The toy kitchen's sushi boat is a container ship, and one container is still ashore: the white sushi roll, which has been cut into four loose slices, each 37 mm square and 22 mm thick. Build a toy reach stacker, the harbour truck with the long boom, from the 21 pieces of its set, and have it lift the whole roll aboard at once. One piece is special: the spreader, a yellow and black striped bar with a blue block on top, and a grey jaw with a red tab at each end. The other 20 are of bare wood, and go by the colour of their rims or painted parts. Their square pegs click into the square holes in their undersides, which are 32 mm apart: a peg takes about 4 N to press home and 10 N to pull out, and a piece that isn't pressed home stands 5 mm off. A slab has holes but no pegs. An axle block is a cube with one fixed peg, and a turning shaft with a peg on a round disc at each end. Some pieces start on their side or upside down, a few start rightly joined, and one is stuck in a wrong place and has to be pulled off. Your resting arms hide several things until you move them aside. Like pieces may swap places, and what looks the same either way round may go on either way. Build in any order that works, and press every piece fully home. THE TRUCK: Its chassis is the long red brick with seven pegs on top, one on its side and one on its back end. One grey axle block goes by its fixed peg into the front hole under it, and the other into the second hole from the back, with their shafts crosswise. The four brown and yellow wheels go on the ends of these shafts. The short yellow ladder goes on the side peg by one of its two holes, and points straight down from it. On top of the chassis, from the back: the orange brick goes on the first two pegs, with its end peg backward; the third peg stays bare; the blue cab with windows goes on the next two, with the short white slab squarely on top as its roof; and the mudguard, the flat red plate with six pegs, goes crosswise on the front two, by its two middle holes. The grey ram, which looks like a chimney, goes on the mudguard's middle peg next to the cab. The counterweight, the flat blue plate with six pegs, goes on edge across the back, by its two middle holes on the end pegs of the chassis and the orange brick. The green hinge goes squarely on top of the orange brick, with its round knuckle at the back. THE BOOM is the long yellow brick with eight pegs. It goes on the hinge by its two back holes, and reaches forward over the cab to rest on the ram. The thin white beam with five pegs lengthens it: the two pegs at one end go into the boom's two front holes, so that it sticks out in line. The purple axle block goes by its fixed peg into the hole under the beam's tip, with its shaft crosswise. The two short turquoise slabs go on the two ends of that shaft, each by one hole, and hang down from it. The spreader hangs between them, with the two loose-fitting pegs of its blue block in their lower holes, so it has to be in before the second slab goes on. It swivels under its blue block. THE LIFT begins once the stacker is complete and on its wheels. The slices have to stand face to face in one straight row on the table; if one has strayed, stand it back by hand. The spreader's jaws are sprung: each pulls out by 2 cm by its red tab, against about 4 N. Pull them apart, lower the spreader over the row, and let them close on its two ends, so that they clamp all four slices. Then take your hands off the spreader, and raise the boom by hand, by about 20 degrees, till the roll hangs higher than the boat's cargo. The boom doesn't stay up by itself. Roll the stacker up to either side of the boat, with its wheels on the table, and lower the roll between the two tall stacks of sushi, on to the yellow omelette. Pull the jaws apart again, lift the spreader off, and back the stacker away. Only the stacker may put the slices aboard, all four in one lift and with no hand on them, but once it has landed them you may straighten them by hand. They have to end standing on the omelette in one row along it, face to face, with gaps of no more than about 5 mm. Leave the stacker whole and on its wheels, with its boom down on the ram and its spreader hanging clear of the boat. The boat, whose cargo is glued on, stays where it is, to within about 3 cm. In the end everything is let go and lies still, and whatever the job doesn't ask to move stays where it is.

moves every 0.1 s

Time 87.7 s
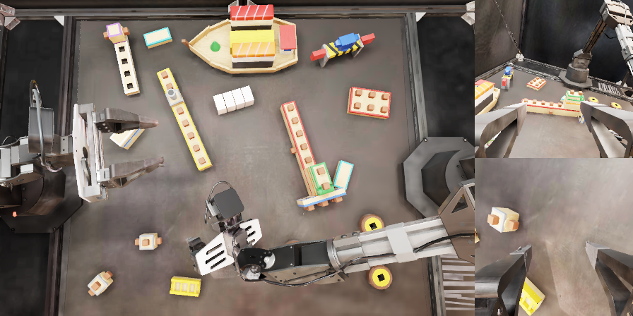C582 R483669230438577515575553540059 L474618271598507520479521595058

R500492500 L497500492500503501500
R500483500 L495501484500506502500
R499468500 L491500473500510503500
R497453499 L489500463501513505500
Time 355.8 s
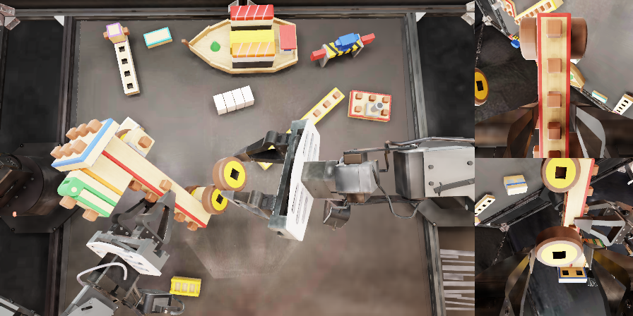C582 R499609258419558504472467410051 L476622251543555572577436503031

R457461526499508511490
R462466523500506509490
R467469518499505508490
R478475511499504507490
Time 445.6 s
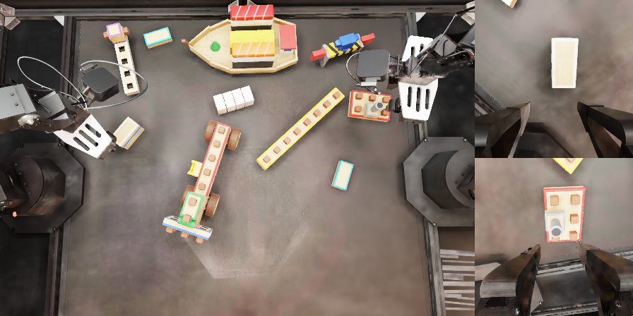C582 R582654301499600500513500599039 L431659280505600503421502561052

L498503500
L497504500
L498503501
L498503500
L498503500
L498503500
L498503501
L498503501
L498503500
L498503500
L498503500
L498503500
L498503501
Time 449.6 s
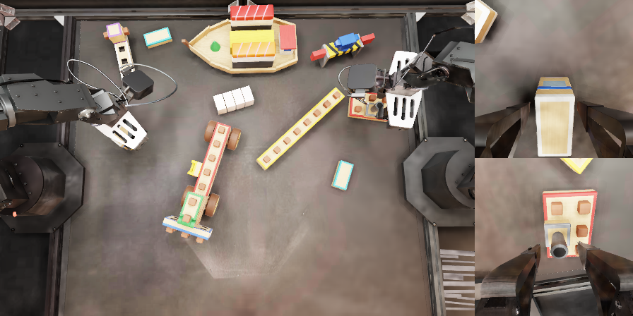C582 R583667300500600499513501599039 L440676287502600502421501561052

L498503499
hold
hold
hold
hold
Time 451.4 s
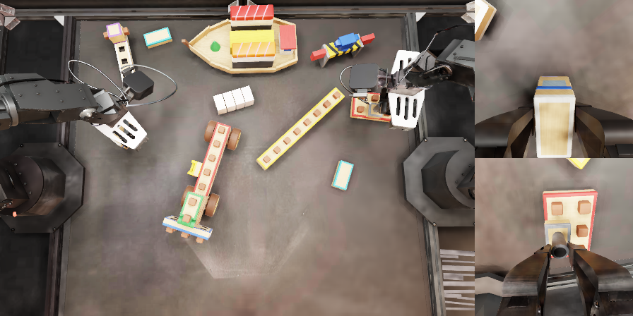C582 R584664300501600498513501599016 L440677286501600501421500561031

R497460503
R484458499501501501490
R471459496501502501490
R461469492
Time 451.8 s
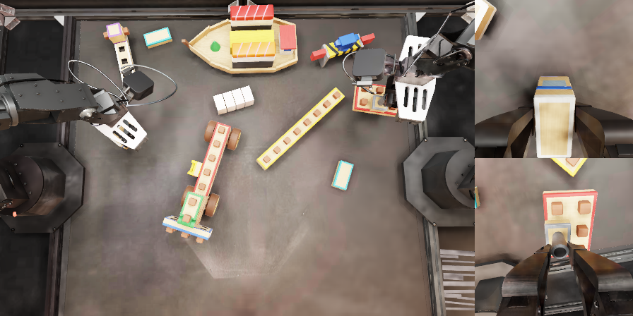C582 R579651299501600499515501599016 L440676286501600501421500561031

R458480490501501501490
R459487491
R458489491
R457490491500501501490
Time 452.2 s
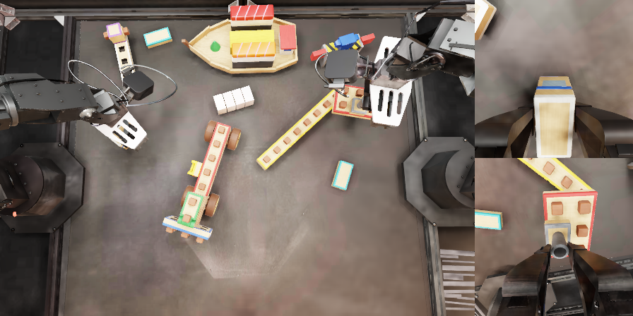C582 R565647296501600499516501599016 L440676286501600500421500561031

R458491491
R458491490500502501490
R456491490
R457490489501502502490
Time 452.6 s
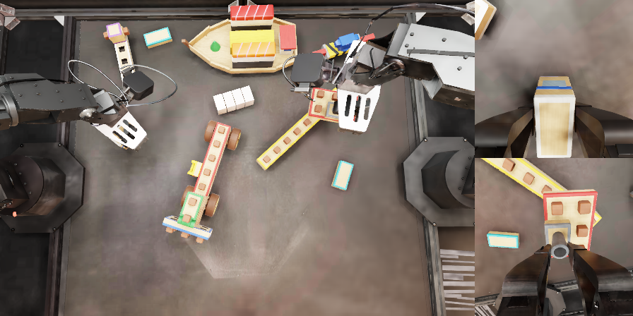C582 R552645293501600499519501598016 L440676286501600500421500561031

R457490489
R456489489501502502490
R458490489
R458489489500502502490
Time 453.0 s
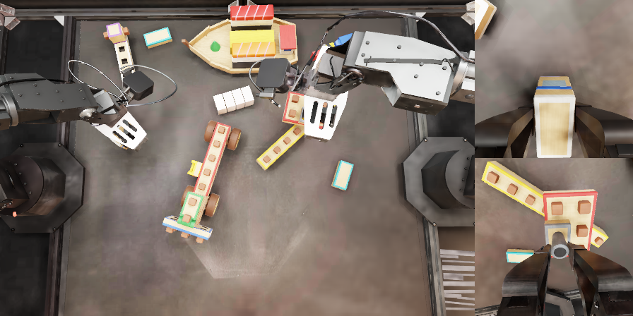C582 R538644290501600499521501598016 L440676286501600500421500561031

R457488488
R458489489500502502490
R457488487
R457487487501502502490
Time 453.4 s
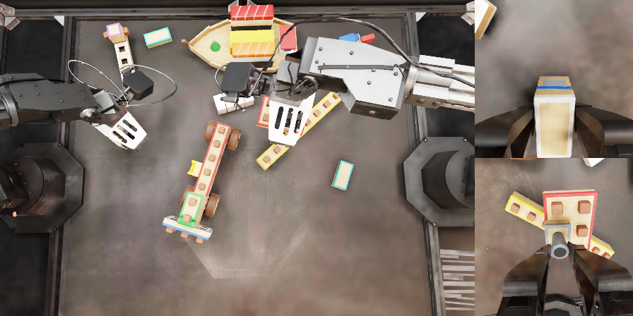C582 R524643287501600499524501597016 L440676286501600500421500561031

R458487487
R458487487
R457486487501501502490
R461486488
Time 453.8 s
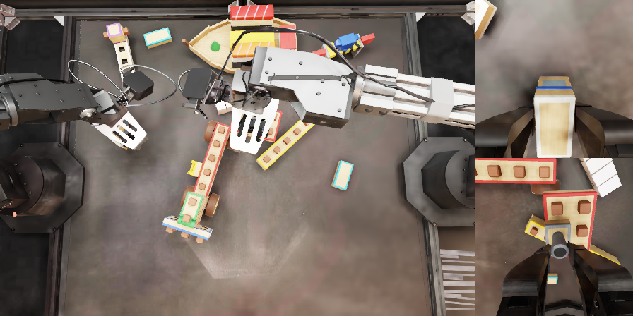C582 R510641283502600499525500597016 L440676286501600500421500561031

R461486487500501503490
R463486488500501503490
R469486490501501503490
R474487490501501503490
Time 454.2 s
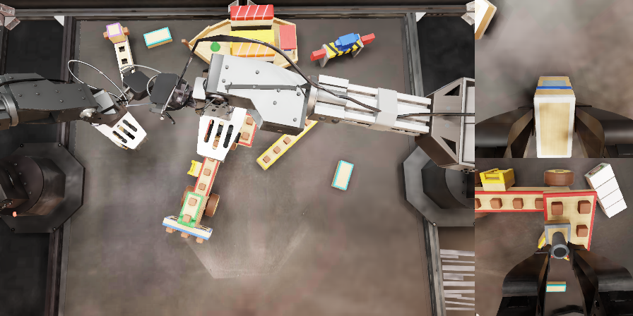C582 R499641281502600499526500596016 L440676286501600500421500561031

R477488490501501503490
R480489491
R483488491
R490487493
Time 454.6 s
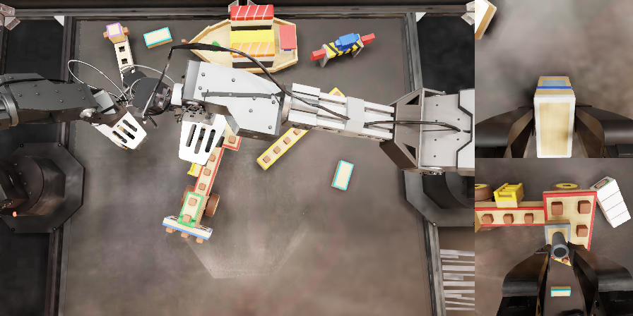C582 R493641279502600499527500596016 L440676286501600500421500561031

R494489493500500503490
R496492494500500503490
R496494495500500503490
R496495495501500504490
